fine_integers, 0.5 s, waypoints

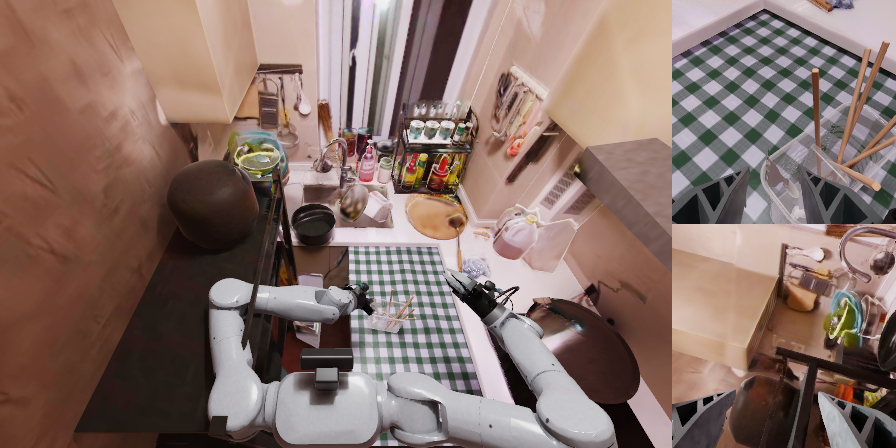R 352 -372 494, 75 65 10, 22 -11 -97, 44. L 390 -156 249, 47 -58 -67, -76 -65 4, 27. Camera -101 -3 1234, 66 -2 -75, 0 -100 2
35160,-37248,49372,-14616,4789,-8726,4419,38987,-15550,24895,23426,-10549,10253,2683

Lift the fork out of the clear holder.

35183,-37244,49372,-14621,4791,-8743,4502,41485,-18060,18872,23484,-10346,10268,2764
